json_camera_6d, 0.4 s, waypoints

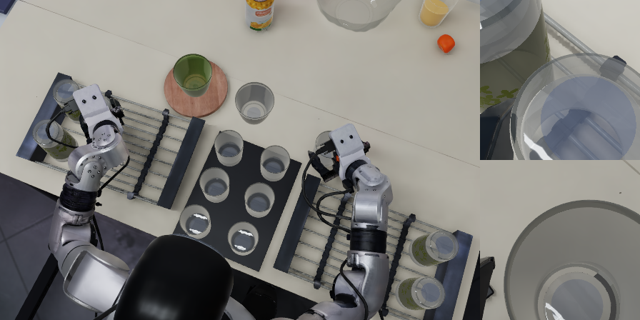R 183 -30 1009, -36 -47 80, 88 -45 13, 77. L -294 -110 1013, -34 -55 76, 91 -40 12, 53. Camera 1020, 0 -30 -95
{"right": {"position": [0.183, -0.030, 1.009], "rotation": [-0.297, -0.760, -0.579, 0.885, -0.447, 0.132], "gripper": 0.077}, "left": {"position": [-0.294, -0.110, 1.013], "rotation": [-0.236, -0.738, -0.632, 0.909, -0.397, 0.125], "gripper": 0.053}}

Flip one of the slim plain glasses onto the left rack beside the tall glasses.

{"right": {"position": [0.181, -0.029, 1.014], "rotation": [-0.297, -0.761, -0.577, 0.884, -0.447, 0.134], "gripper": 0.037}, "left": {"position": [-0.295, -0.107, 1.024], "rotation": [-0.235, -0.740, -0.631, 0.908, -0.398, 0.128], "gripper": 0.013}}
